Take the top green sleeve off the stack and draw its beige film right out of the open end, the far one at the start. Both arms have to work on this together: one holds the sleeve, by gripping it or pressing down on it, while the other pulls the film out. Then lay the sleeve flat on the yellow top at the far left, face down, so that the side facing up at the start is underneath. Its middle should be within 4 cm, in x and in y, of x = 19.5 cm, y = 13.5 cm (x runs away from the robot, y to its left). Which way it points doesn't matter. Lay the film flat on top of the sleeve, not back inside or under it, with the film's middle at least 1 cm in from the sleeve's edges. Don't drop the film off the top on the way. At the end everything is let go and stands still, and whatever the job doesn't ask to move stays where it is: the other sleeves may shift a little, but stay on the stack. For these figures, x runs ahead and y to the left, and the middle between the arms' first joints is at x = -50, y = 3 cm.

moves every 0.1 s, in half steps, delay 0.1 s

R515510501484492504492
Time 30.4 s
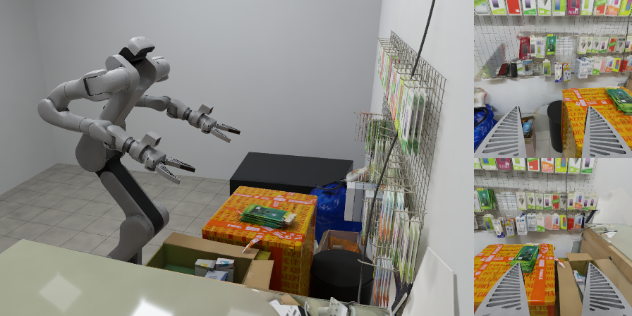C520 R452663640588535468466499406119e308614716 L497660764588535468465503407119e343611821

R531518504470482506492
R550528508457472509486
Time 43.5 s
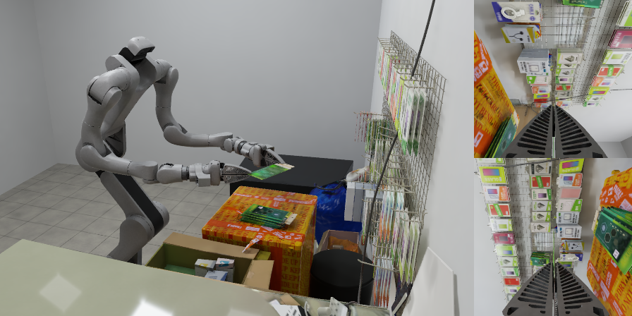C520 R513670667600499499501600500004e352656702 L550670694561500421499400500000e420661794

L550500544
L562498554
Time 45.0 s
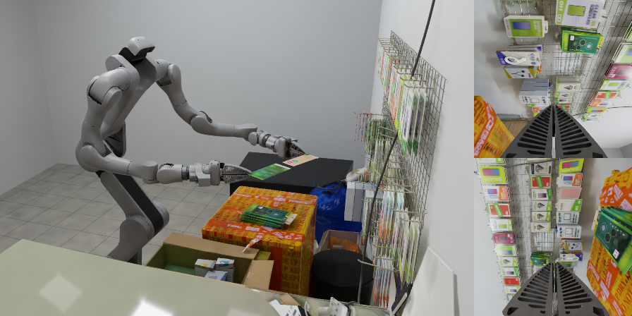C520 R513670667600499499501600500004e352656702 L580670722561499421499400500000e450648807

hold
hold
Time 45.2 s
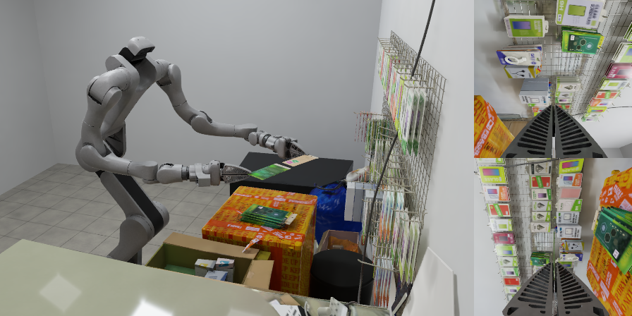C520 R513670667600499499501600500004e352656702 L580670722561499421499400500000e450648807

hold
R518516515500500506497
R536530530501500510497
R557542547501498515496
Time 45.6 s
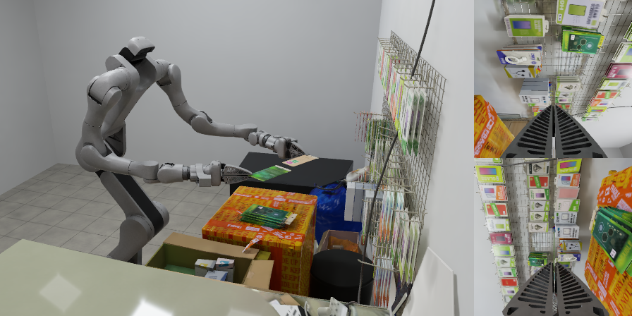C520 R515673669600502499498600500004e354656703 L580670722561499421499400500000e450648807

R571552555500500517497
R576552558500500517496
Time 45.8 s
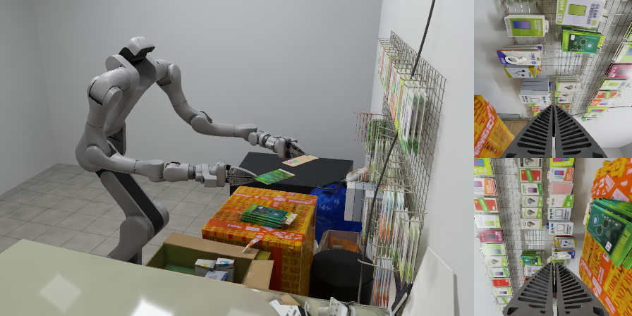C520 R521678674600508500492600500004e358656705 L580670722561499421499400500000e450648807

R578552557502500516497e559506500
R575558556502500516496e560508489
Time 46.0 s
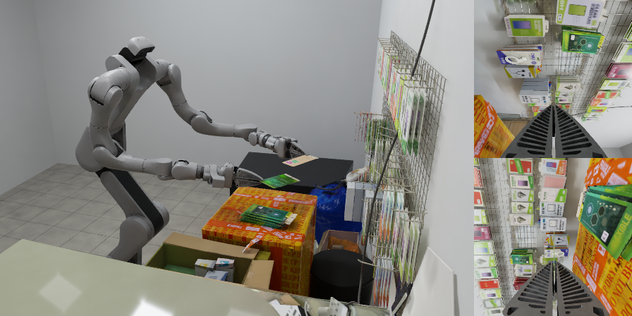C520 R528684680599515500485599500004e364656706 L580670722561499421499400500000e450648807

R572564547499500515497
R558562537499500509496
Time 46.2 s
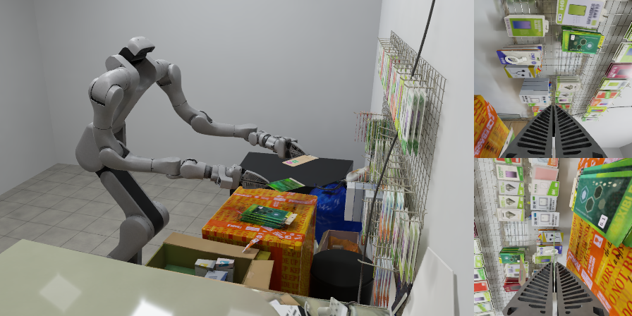C520 R535691685598521499479598501004e369656706 L580670722561499421499400500000e450648807

R547556530
R533546522e535506479
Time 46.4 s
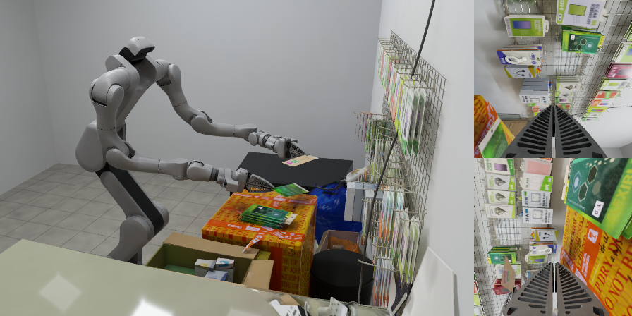C520 R540698688597523499477597501004e375656706 L580670722561499421499400500000e450648807

R525534517e525508474
R516522503
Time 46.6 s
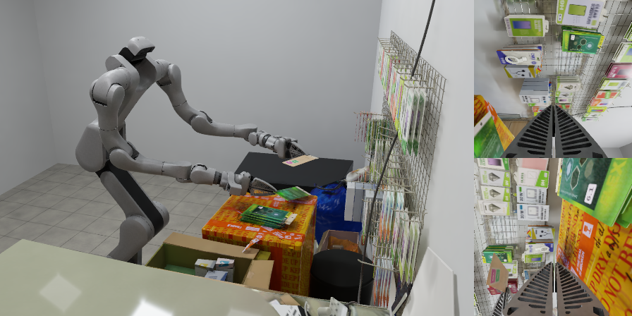C520 R542702691597523499477597501004e378657705 L580670722561499421499400500000e450648807

R510512503
R506504506
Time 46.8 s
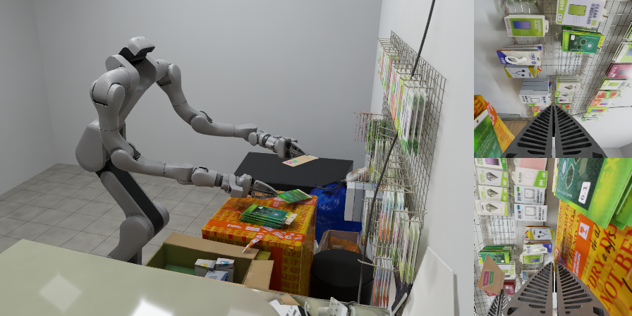C520 R543704690597523499477597500004e379657703 L580670722561499421499400500000e450648807

R505500507
R504500505
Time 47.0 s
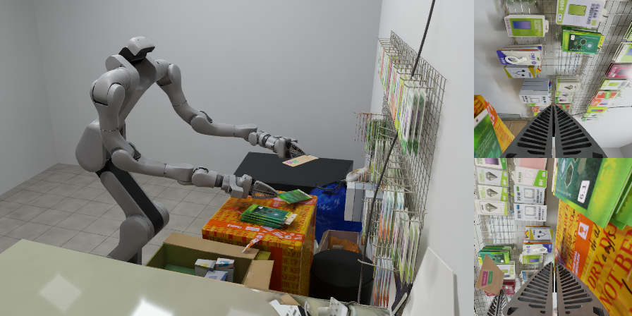C520 R544705690597523499477597500004e380657703 L580670722561499421499400500000e450648807

R502500506
R502500506
R502500506
R502498506
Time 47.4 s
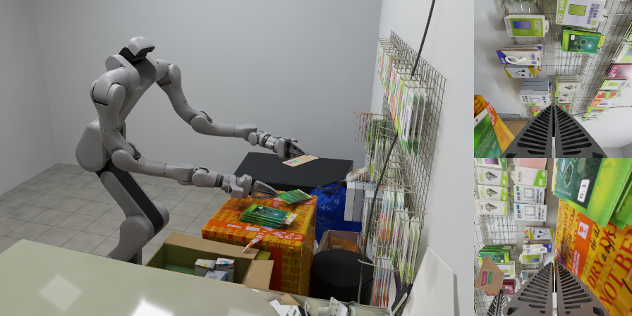C520 R544705691597523499477597500004e380657703 L580670722561499421499400500000e450648807

hold
hold
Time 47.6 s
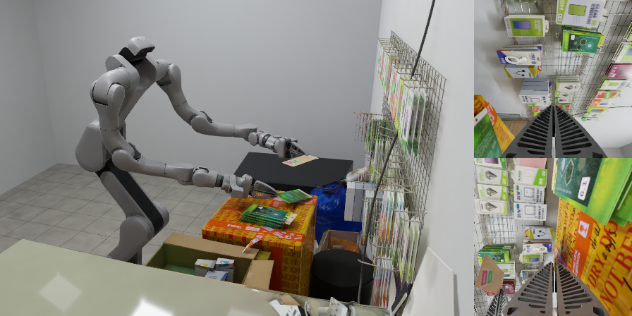C520 R544705691597523499477597500004e380657703 L580670722561499421499400500000e450648807

hold
hold
R500500500501500502536
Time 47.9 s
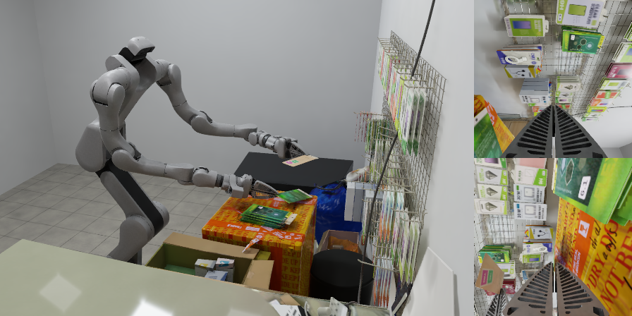C520 R544705691597523499477597500004e380657703 L580670722561499421499400500000e450648807

R502500499501500502536
R502496499500500500526
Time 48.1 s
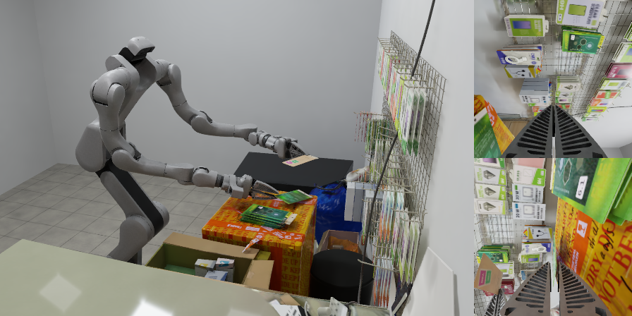C520 R544705691597524499476597501024e380657703 L580670722561499421499400500000e450648807

R502496499500500500505
hold
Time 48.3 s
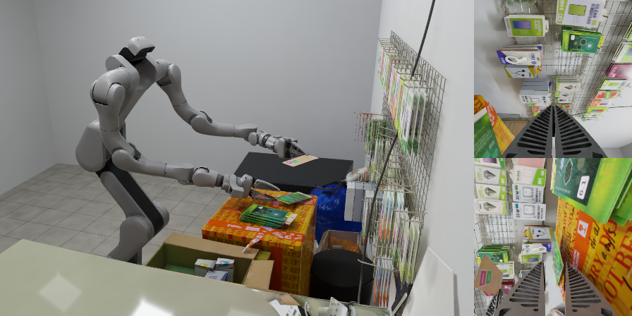C520 R544705691597524499476597501038e380657703 L580670722561499421499400500000e450648807

hold
hold
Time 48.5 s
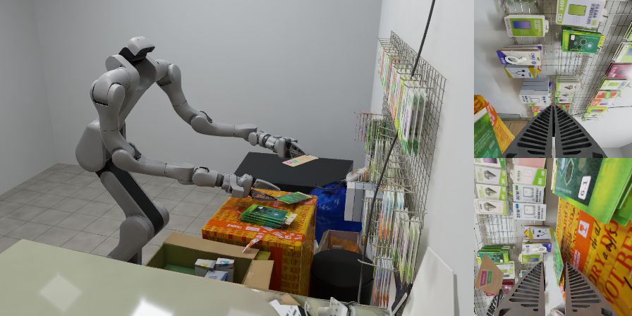C520 R544705691597524499476597501038e380657703 L580670722561499421499400500000e450648807

R475500501 L496516495509498507500
R451500500 L494534489516496515500
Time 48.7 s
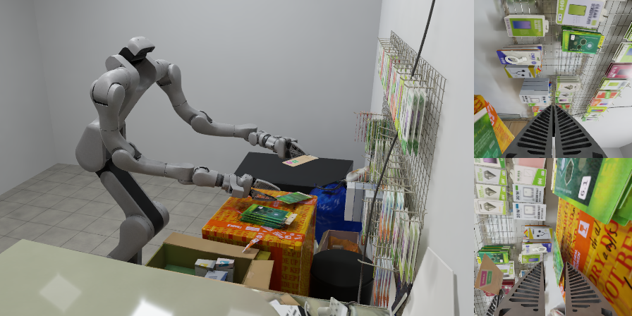C520 R544704691597523499477597501038e379657703 L580671722561502421500400498000e450648807

R420494503 L489544481520494520500
R404478505 L488554479525494523500
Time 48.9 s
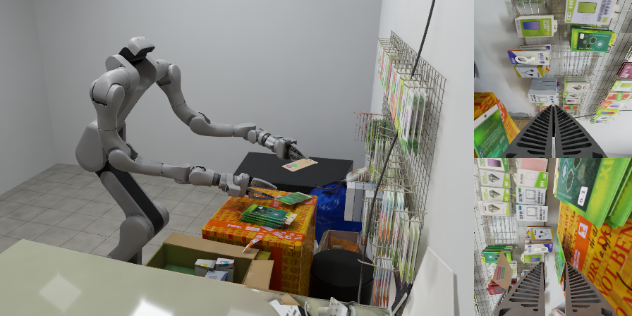C520 R539702690597523499477597501038e374657704 L579676720562511422507401491000e447650805

R407460506e398492500 L488554479526494525500
R415452505e406488500 L491552480526492525500
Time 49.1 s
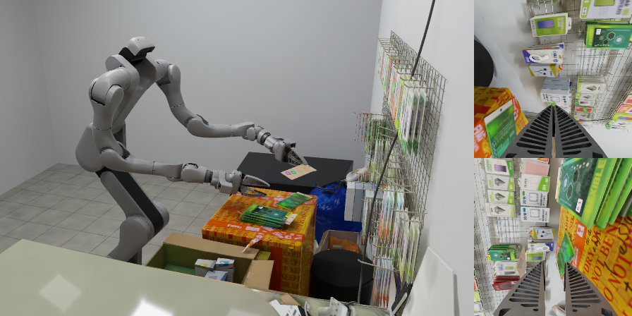C520 R532699690597523499477597501038e367657704 L578681719562521424513402484000e445652803

R438458499 L493540481520494520500
R456470503 L493526481514496516500
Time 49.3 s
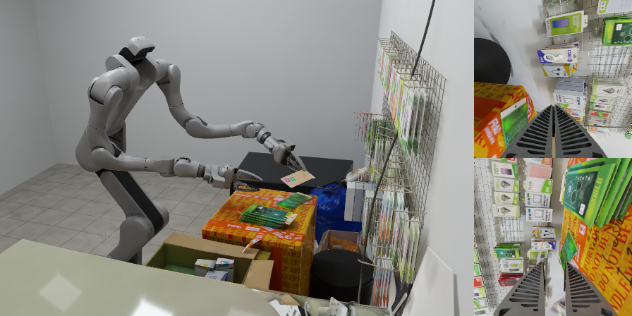C520 R523692690597523499477597501038e357656704 L576689717561537430525407472000e444653798

R477488506 L501508491507496508500
R489500504 L504494494
